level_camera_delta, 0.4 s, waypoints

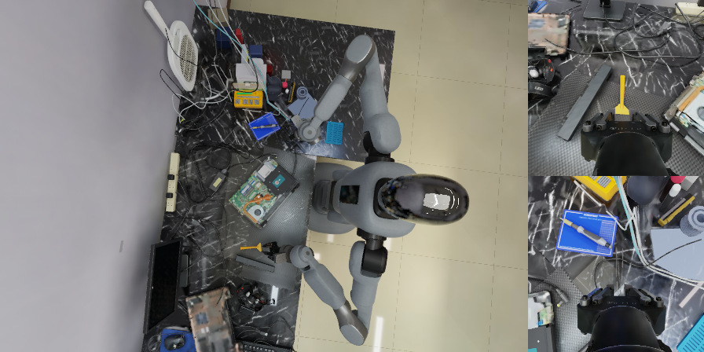R 153 1355 329, -14 97 20, 81 0 59, 19. L -6 1356 -291, -57 82 -7, -12 0 99, 27. Camera 1419, 0 100 7, 100 0 0

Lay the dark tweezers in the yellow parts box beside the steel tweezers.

R490553518500500501507 L458551496499503500500
